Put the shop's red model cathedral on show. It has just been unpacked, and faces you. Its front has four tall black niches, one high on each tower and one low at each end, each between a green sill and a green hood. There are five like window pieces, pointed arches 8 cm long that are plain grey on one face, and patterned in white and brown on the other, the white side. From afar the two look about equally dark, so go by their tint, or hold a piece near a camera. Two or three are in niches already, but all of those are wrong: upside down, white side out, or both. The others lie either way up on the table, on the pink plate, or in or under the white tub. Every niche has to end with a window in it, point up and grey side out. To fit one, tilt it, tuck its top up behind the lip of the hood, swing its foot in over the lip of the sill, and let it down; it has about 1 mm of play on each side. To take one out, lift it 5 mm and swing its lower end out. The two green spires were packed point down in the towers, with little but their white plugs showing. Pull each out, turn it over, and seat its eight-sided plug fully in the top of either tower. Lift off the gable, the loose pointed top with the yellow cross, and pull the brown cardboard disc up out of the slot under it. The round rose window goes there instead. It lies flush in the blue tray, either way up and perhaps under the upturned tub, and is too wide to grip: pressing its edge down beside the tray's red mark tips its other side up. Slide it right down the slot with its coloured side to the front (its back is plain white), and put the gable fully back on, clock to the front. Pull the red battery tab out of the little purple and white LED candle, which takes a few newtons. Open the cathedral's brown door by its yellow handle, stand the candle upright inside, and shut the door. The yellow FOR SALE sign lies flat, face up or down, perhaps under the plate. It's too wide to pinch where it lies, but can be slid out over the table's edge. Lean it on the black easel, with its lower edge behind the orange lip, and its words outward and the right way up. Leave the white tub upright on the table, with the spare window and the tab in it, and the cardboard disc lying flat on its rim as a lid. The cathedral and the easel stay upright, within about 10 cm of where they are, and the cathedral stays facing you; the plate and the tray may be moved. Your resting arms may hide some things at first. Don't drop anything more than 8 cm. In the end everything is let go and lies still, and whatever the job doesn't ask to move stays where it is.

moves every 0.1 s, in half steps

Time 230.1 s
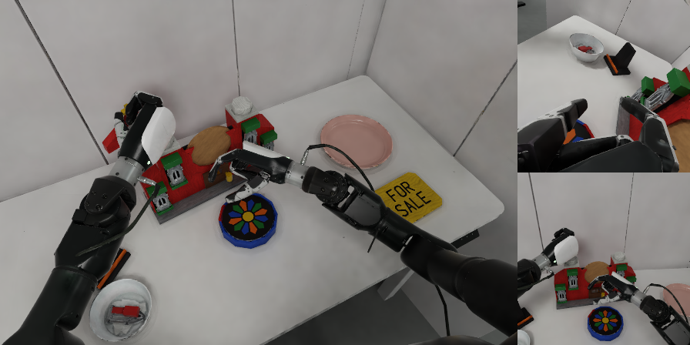C554 R482661359427547451434466567041e585665325 L436628383430503571571498570026e436627269

R475472505522502485500e475478521 L435550457500488486490
R476468511523502483500e472474524 L439556457498488486490
R476462511520500485500 L439552457500488486490
R477458519518502484492 L439552459500486488490
R480460527519502482492 L441554459498486488490e503546466
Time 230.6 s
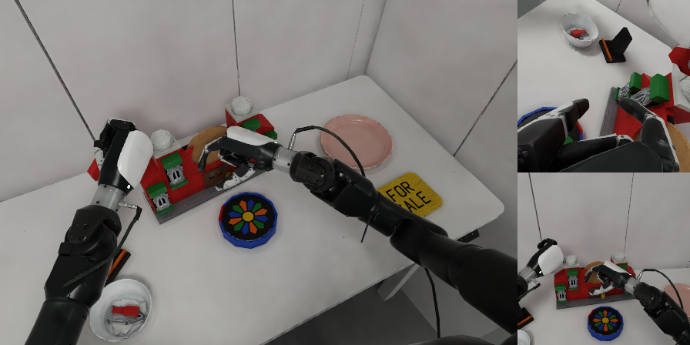C554 R477655363433564461430466563034e580659331 L424639375425511565565491576026e434635261

R483458534519504480500 L441558459496486487490e507548467
R488468525514502488500e471474516 L458542472497490490490
R491468533510504487500e466472513 L467552475493492493490
R492466541506508483500 L467558473491492493490
R489458547509510481500 L464564471491490493490
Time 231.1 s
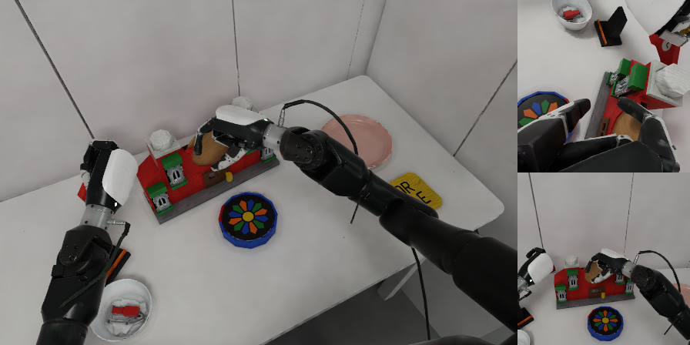C554 R476650370442575469428470563032e574651337 L416649369422518559559490580026e435641256

R490452553509512479500 L469574473486490496490e510530485
R495458552501512478500 L479582479480492499490e514528490
R494462546497512481500 L488580484480494499490
R495462550495516477500 L497570492488498500490
R499466552492518473500 L500560498
